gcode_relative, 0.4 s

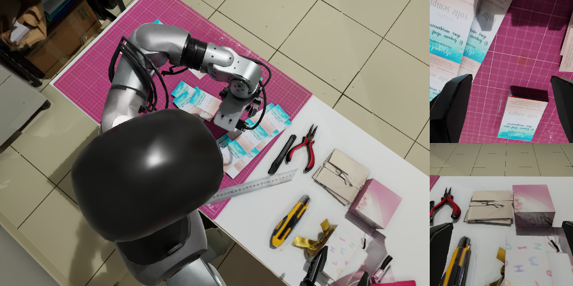R 242 -268 168, 86 42 -28, 42 -91 -7, 82. L 265 134 73, -2 0 -100, -49 87 1, 60. Camera 80 -55 748, 13 21 -97, 85 -52 0

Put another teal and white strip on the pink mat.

T2 G91 G1 X-10.5 Y-51.4 Z-6.0 A-0.1 B0.1 C-15.1 S58.7
